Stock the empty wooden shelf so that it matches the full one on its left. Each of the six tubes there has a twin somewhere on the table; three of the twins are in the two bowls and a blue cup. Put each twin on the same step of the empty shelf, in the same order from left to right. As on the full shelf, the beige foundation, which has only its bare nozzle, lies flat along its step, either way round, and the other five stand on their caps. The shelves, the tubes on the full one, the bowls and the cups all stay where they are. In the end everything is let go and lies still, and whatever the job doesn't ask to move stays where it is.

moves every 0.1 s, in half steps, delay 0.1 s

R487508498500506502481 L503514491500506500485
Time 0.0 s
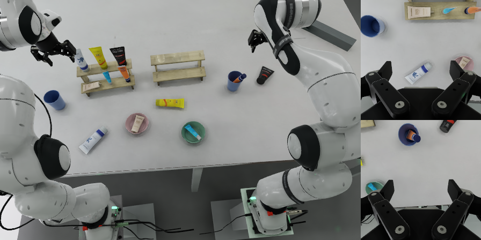C563 R584696423497600502600503497087e599652308 L378695414503600505598497517088e396655296

R473516499499510504481 L505528481500510500485
R451530497500520510483 L510552466502520500486
R430542496499526514500 L513568451504526499500
R428544495501528514500 L516568442504528499500
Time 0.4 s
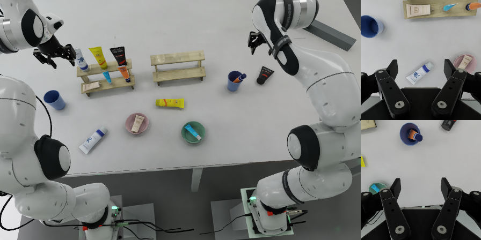C563 R581698423496600502600505491068e599652308 L378700413503600503599497512073e397654295

R428546493499528514500 L520572431506528499500
R425544491499530514500 L522572429506530499500
R423544490499532516500 L523576427508532499500
R441532490501524514500 L519558440508524497500
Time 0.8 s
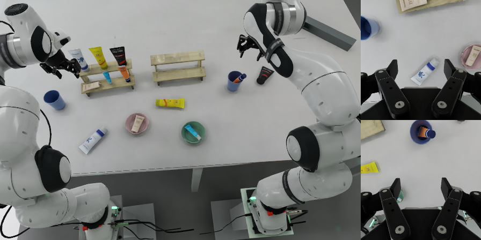C563 R570705423490599501597510477069e598652308 L380711406502600503600498498073e399653287

R441534488501526514500 L520560441508524497500
R439534487499528514500 L519562440508526497500
R428538485497532517500 L523572437508530497500
R442530484498524513500 L521556447508524497500
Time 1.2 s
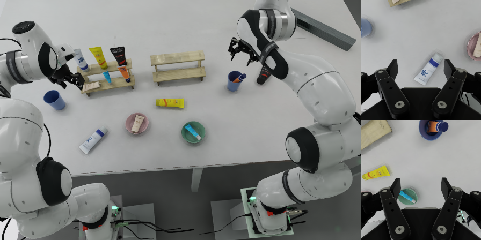C563 R561711423484599501592515465069e598652307 L381721399502600503599498486073e401653279

R442532484498524513500 L523558445508526497500
R436532485499528514500 L524560443508528497500
R428538487497532517500 L525568438509530496500
R445530486498524513500 L523554449509524494500
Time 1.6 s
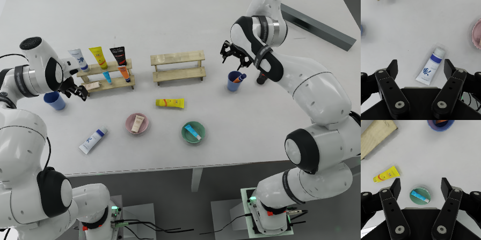C563 R552716422479598501586519453069e597652307 L383731393502600503596499473073e403654272

R443532486496524513500 L523556447509524494500
R437534487495528515500 L523558445509528494500
R426538487495532517500 L526566440509530496500
R443530490496524513500 L524548453509524496500
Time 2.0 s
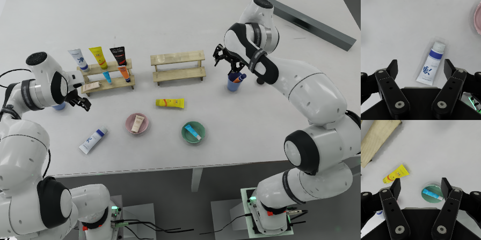C563 R543721421473596501578523442069e596652307 L385741386503600503592498462073e403655267

R439534491494526513500 L524548451509524496500
R431538492493528516500 L524550451509526494500
R426542495491530516500 L523554449509526494500
R420550494489532516500 L524558451509526494500
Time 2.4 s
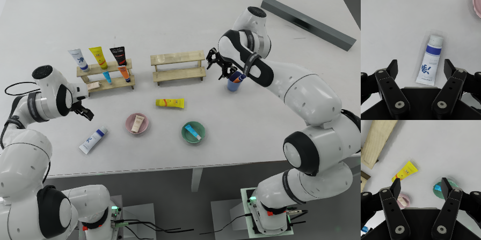C563 R534726420467594501569525432069e595652307 L386750380503600503587499451073e403656262

R416552495489534516500 L526556453509524494500
R420550496489532516500 L525550457509522496500
R418548495489534516500 L522546465509518496500
R418548495487534519500 L521544470509516494500
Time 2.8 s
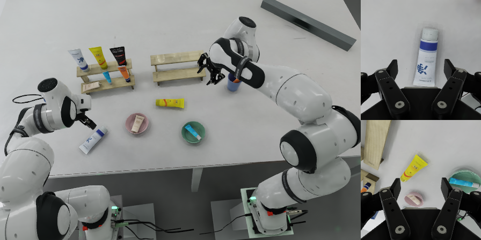C563 R522734419461592501556525421069e593653310 L388759374504600504582499442073e403657258

R422544494487532517500 L518540474509514494500
R422546494487532517500 L517534481507512495500
R418548497485534517500 L516530487507508495500
R420546496485532517500 L517526491507506495500
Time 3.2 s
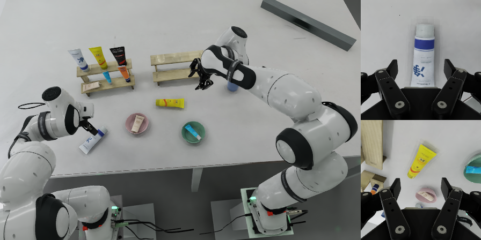C563 R510741418453588501541522411069e591654313 L388767371504600504578499438073e402657257

R420548496484532515500 L515522495507506495500
R418548497482532515500 L516520497507504495500
R424544498484530515500 L514516499505504495500
R422546498482530515500 L514510501505504495500
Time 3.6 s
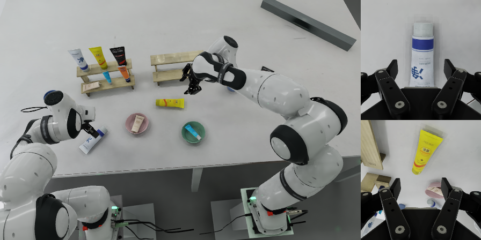C563 R498748417447585501526517405069e587656318 L389770370504600505578500437073e402657257

R420546498482530515500 L514506501505504495500
R435536500486524513500 L513502504505504495500
R433536502486524513500 L513502504503504493500
R434534504484524515500 L513502502503504493500
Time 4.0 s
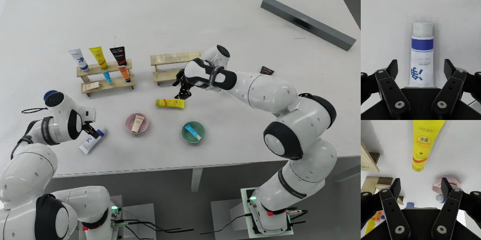C563 R488756416442581500513509401069e584658322 L389771370504600506578501437073e402657257

R445524508488520512500 L513502502503504493500
R453530509490516510500 L511502502503502495500
R459530509491514508500 L509502503
R461530511493514507500 L504500501
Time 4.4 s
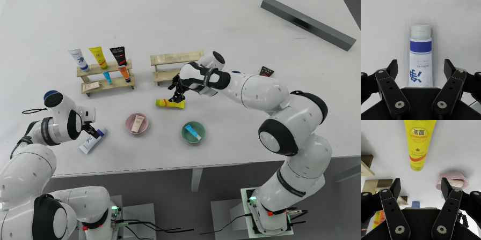C563 R481761415438578500504503400069e581661326 L390771370506600506577500436073e401657257

R469520510495512507500
R474518511497510505500
R479514510499506504500
R481512509499506504500
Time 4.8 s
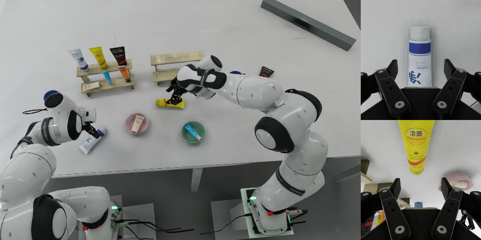C563 R479766415437577500501500400069e579662329 L390771370506600507577499436073e401657257

R483514509501506504500
R483510509501504504500
R485512509
R485512509
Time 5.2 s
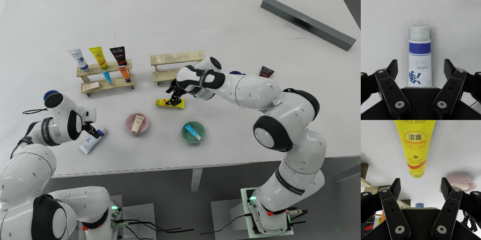C563 R478768415437577500499499400069e578663330 L390771370506600507577499436073e401657257

R485512509503502504500
R485506509505502503500
R488502510505502505500
R487498508505502505500
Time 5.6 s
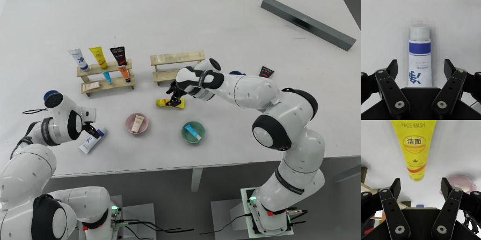C563 R478770415437577500499498400069e578664331 L390771370506600507577499436073e401657257

R487496508
R489498508
R489498508
R491498506
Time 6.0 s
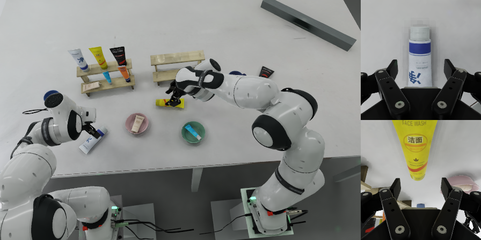C563 R477770415436577501498499400069e578664331 L390771370506600507577499436073e401657257

R493500505
R497500505
hold
hold
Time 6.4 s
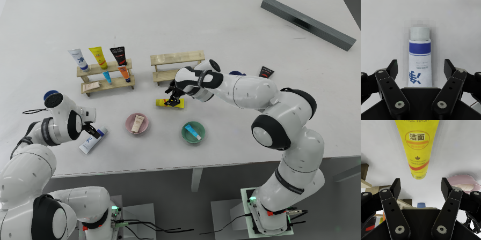C563 R476770416435576502498500400069e577664332 L390771370506600507577500436073e401657257

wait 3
R498514500 L500516500
R496528503 L500532502
R494544503 L503548504
R491556506 L503562506
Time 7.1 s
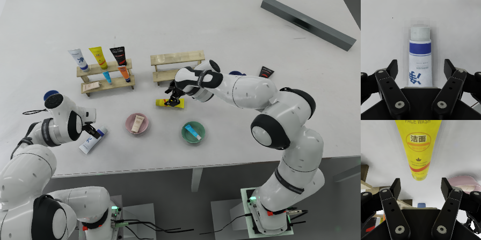C563 R476772416435576502498501400069e577665333 L390772370506599508577500436073e401657257

R489554504 L503566508
R487550504 L504568509
R487538504 L506562511
R489530504 L506556511496504499500
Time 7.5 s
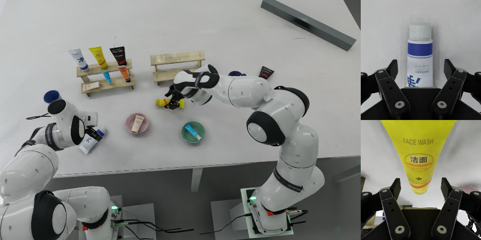C563 R475780417435576502498500400069e575668336 L390779370506599509578501437073e400656260

R490520502 L508546511496504499500
R492514501 L508540511
R494506501 L508530509
R496502501 L510524508
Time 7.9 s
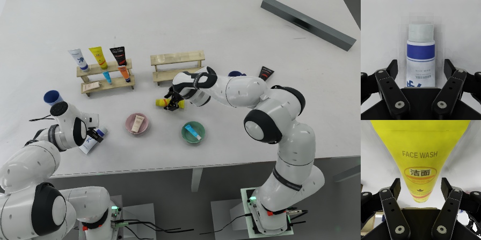C563 R474784417435576502498500400069e574670339 L390783370506599509577501437073e400655264

R496498499 L510522508
R496498499 L510520508
R496498499500500500460 L510520508496502499460
R498498498500500500460 L510520508496502499460
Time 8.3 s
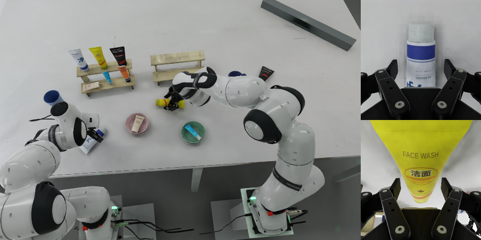C563 R474784417435576502498500400068e573671339 L390783370506599509577501437072e400655265

R498498498500500500460 L508518509496502499460
R500498498500500500460 L505512507496502499460
R500498498500500500461 L501506508498500498460
R500498498500500500463 L501504504498500498462
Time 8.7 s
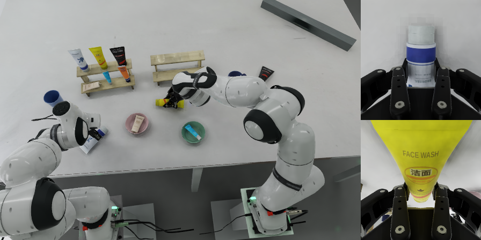C563 R474784417435576502498500400037e573671339 L391785371506599508577501436039e399655267

R500486498500500500463 L500492500498500500462
R502476500500500500463 L500482498498500500462
R502452500 L499458496
R504432499 L499436496
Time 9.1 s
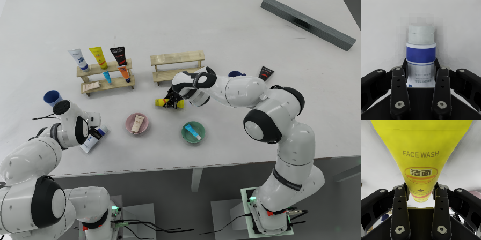C563 R473783417435576502498501400037e573670338 L391785371506599508577500436039e399654268

R505416495 L497418496
R510410490 L497404494
R514422487495498495490 L496408489
R518438487495498495490 L493416485
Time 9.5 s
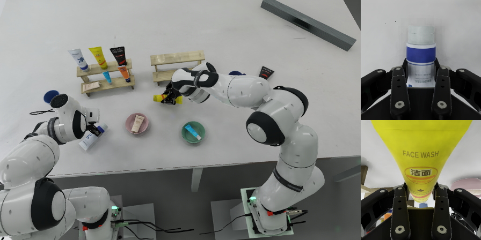C563 R472773419433575504497502400037e575668336 L392778373508600505576497435039e399655267

R518462487495498495490 L491436481505498503490
R520482486495498495490 L491452481503498504490
R519492484495498493490 L489464482503496504490
R519496484495498493490 L489468482503496504490
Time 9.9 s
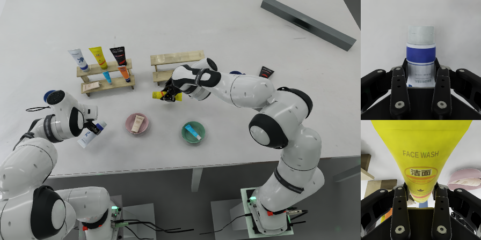C563 R471768419433574504497503400037e576666333 L392773373508599506576497435039e400656262

R519496484495498493490 L489470482503496506490
R519496484495500493490 L489470482503496506490
R518494487495500495490 L487470486505496505490
R514492489 L486472490505496505490
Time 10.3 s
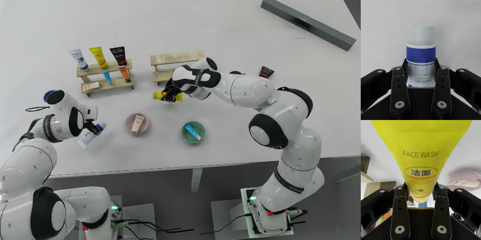C563 R472768418435576502498501400037e576666333 L392772372509600505576496435039e400656261

R508494490 L486480492505498505490
R505496495 L491488496505498505490
L497498496
hold
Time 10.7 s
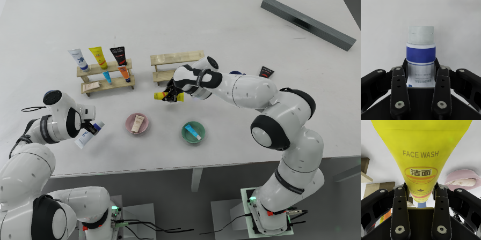C563 R474767417435576501498500400037e577665331 L391769371507600507577499436039e401657257

R498504502 L500504502
R498502502 L501504506
R496502503 L501502508
R496502503 L501502508
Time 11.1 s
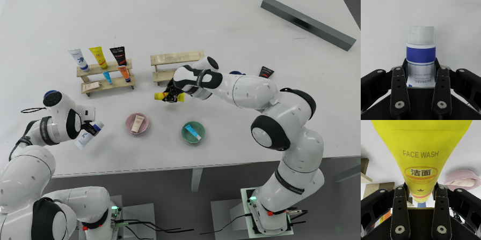C563 R474767417436576501498500400037e577664331 L391769370506600507577500436039e401658255

R496502503 L501502506
R496502503 L501504504
R499502504 L500504502
R499502504 L500504502
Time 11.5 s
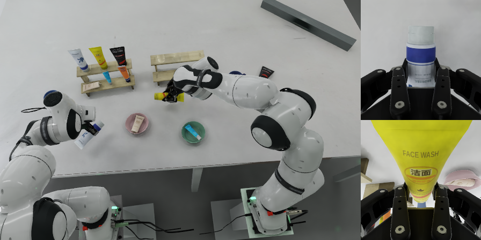C563 R474767417436576501498500400037e577664331 L391769371506600508577500436039e401658255

R499502504
R496502503
R500498510506498497490
R501496516509496494490
R506488531520492486490
R506478544527490483490
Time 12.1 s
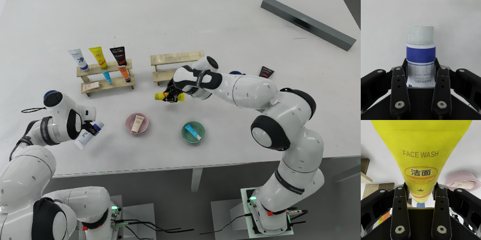C563 R475767417438578502500502400037e577664331 L391769371506600508577501436039e401658255

R506470556535488477490
R507466560536486475490
R509464561538486473490
R510464563537484471490
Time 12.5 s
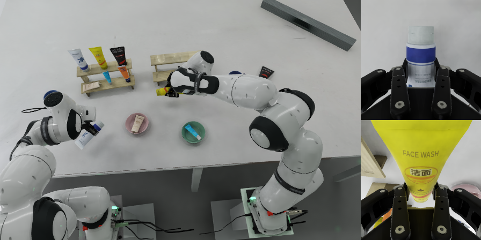C563 R478764424448585510510518402037e575664330 L391769371506600508577500436039e401658256

R510464563537482471490
R510466565537482469490
R510468565535482469490
R508470566533482468490 L500496502
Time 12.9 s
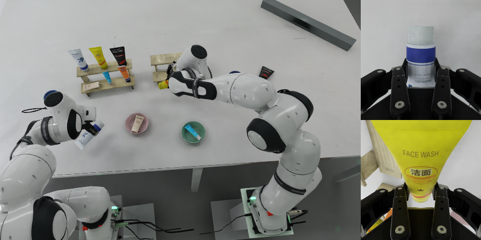C563 R481759433462590523524534409037e574665329 L391769371506600508577500436039e401657256

R506472566530480466490 L500496502
R506474566528480464490 L500496502
R506476568528480462490
R506476568528480462490
